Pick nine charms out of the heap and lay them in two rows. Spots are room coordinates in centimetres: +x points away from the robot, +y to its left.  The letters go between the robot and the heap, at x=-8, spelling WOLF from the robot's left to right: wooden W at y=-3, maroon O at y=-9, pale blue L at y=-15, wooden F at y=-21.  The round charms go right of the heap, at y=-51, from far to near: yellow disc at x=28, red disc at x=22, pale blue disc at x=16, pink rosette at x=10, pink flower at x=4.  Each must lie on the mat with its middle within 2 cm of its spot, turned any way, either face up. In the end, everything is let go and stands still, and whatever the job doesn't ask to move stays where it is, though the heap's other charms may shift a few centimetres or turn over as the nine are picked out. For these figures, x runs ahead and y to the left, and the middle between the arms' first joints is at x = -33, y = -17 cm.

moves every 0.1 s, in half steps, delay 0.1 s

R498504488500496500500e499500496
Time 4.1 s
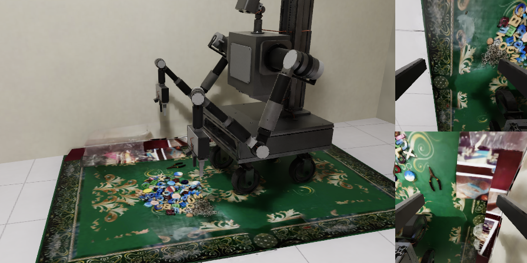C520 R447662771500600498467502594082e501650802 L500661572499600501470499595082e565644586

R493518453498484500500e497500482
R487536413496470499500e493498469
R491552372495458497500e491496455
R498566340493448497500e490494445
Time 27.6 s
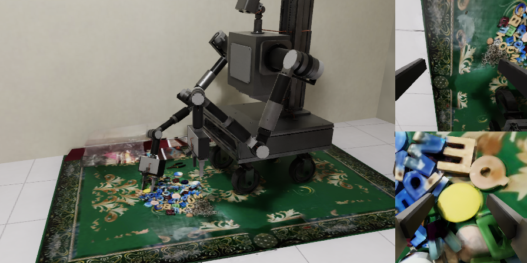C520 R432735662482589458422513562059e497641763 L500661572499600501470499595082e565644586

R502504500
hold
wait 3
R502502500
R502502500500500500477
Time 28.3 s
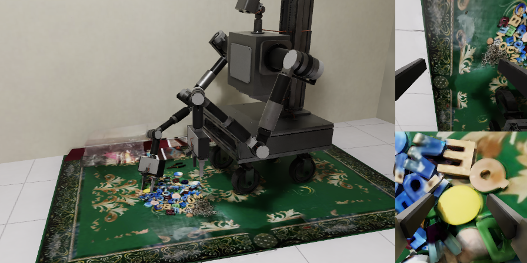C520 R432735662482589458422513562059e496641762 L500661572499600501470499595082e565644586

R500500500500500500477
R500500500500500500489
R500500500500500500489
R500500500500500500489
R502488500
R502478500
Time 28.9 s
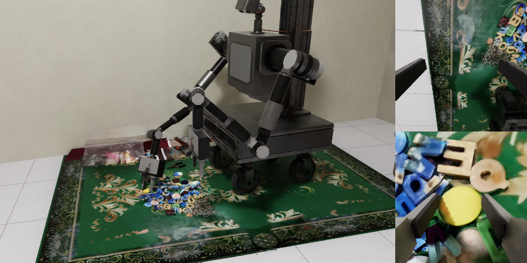C520 R432734661482589458422513561047e497641762 L500661572499600501470499595082e565644586

R500470500
R498464500
R498470500
R498480500
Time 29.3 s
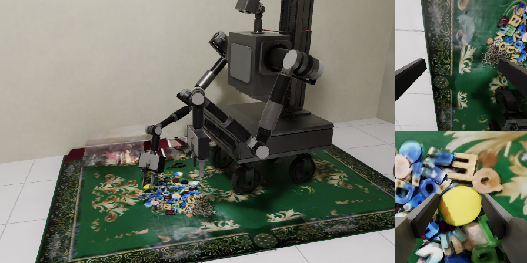C520 R433728661482589458422513561047e496642765 L500661572499600501470499595082e565644586

R500490500
hold
hold
hold
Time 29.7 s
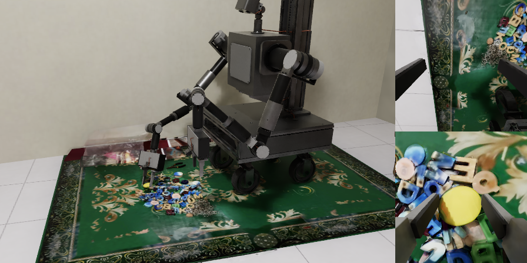C520 R433726661482589458422513561047e496642766 L500661572499600501470499595082e565644586

hold
R491500518500500500507
R483498535
R471500565504504499500
R461500589504506499500
R455498602504508501500
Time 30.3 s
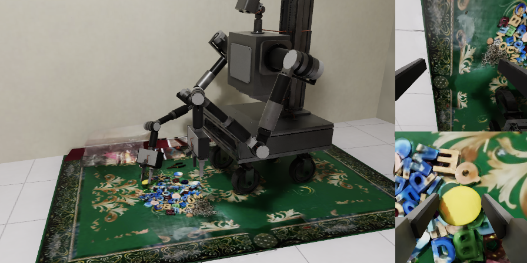C520 R428726671482590459423513562047e495644773 L500661572499600501470499595082e565644586

R450500611508510501500
R450500613508510501500
R449500615509510503500
R451500615509510503500
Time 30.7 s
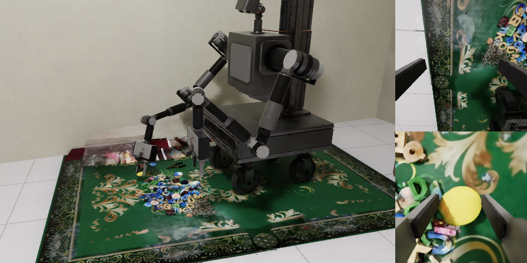C520 R418725695478591466427508568047e493646788 L500661572499600501470499595082e565644586

R450498613506510501500
R450498613506510501500
R451498615509510503500
R455506604507508503500
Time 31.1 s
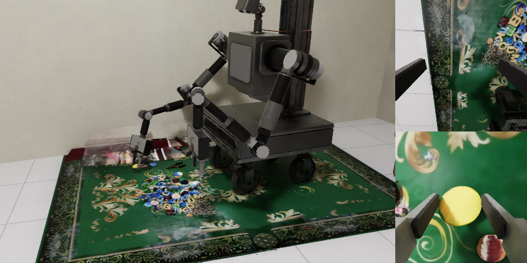C520 R408725719475593472433504574047e491646801 L500661572499600501470499595082e565644586

R459516591504506501500
R478530554
R493540521
R499532504
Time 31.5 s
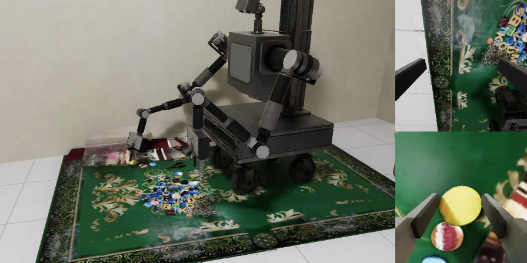C520 R401729735473593476436501577047e490645808 L500661572499600501470499595082e565644586

R500522500
R502512498500500500514
R502504500500500500514
hold
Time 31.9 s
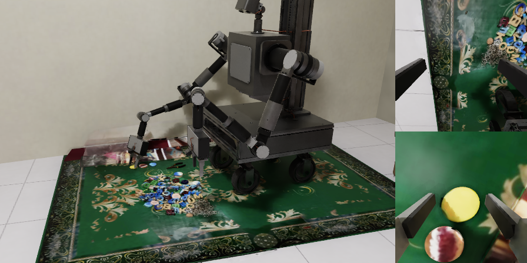C520 R401733735473593476436501577058e491645807 L500661572499600501470499595082e565644586

hold
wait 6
R500480500
R502460498
R525460466502492500507
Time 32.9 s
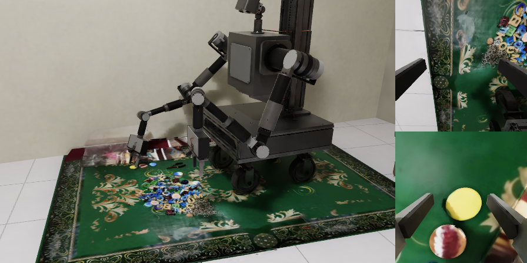C520 R402730734473593476435501576060e491645807 L500661572499600501470499595082e565644586

R549468438504484499507
R564480417502474500489
R573492406502470500488
R577496405504466501500
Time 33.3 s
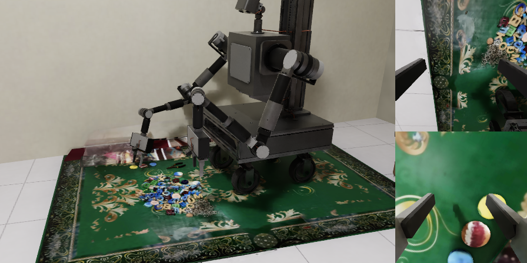C520 R412725721477594474425500566056e491646804 L500661572499600501470499595082e565644586

R576494401504462501500
R576494401502460500500
R578494401502458500500
R577494405502458502500
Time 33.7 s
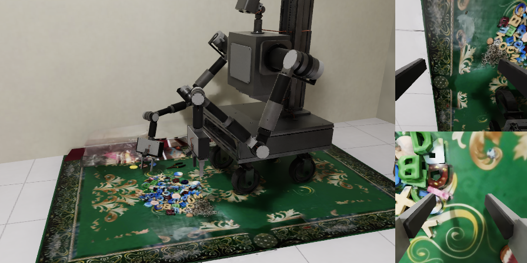C520 R429724700485595471409498541055e492646794 L500661572499600501470499595082e565644586

R576494403500458502500
R577494405498458500500
R576494403498456500500
R576494403498460502500
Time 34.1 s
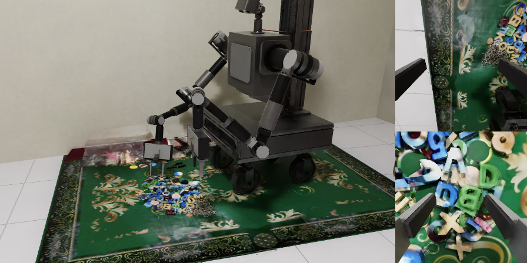C520 R446723679495595468400497509055e493645782 L500661572499600501470499595082e565644586

R576492403496462503500
R576494403496464503500
R576494403496468503500
R570500414496474503500
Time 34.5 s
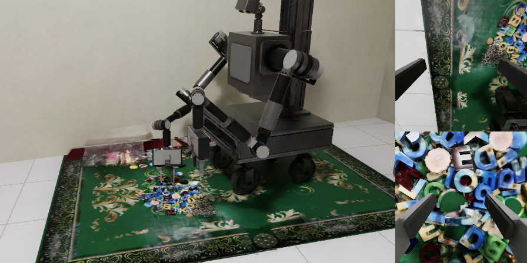C520 R462722659502594465402495481055e495642768 L500661572499600501470499595082e565644586

R563504424496480501500
R539518454498488500500
R517528479500494500500
R505528495
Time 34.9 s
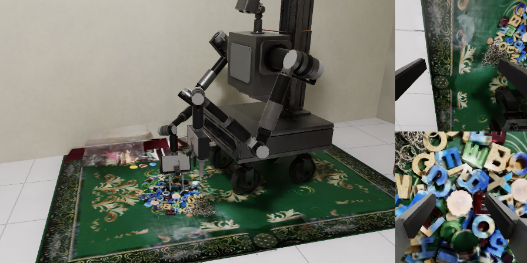C520 R473725645506593464405494469055e499639756 L500661572499600501470499595082e565644586

R500524500
R500512500
hold
hold
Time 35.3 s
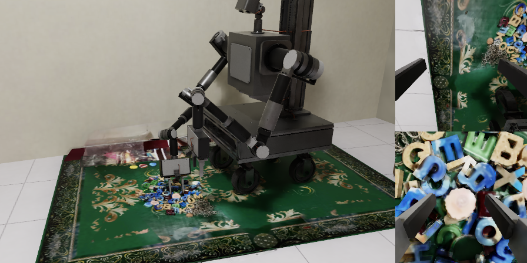C520 R473729646506593464405494468055e500639754 L500661572499600501470499595082e565644586

hold
R498508500
R496516501
R498518500
R502516500
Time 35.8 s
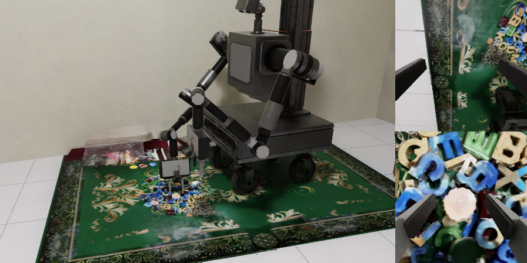C520 R473731646506593464405494468055e501639753 L500661572499600501470499595082e565644586

R502510500
R500506500
R500506500
R500506500
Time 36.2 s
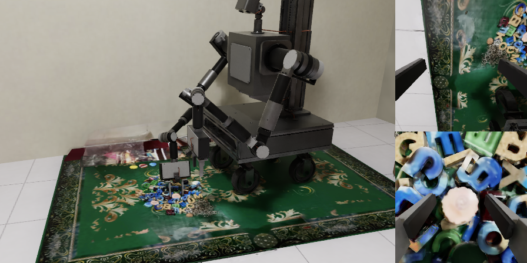C520 R473733646506593464405494468055e501638752 L500661572499600501470499595082e565644586

Re498498500 Le500500500
R500504500
R500506500
R500506500
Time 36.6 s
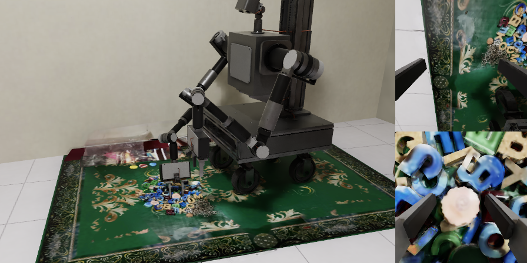C520 R473734646507593464405494468055e501638752 L500661572499600501470499595082e565644586

Re498498500 Le500500500
R500502500
R500504500
R500504500
